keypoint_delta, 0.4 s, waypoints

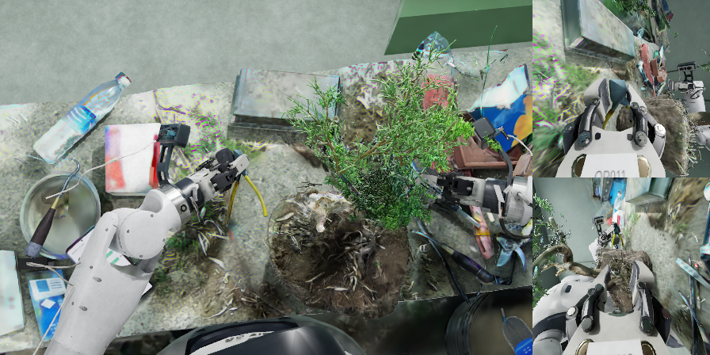R 258 1104 265, -93 26 25, 29 95 7, 34. L -49 1155 319, 69 38 61, 60 -77 -20, 30. Camera 1257, 0 97 24, 100 0 0

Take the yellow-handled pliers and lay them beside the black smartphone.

R536481450511580469548562503 L488494431438574517465517505
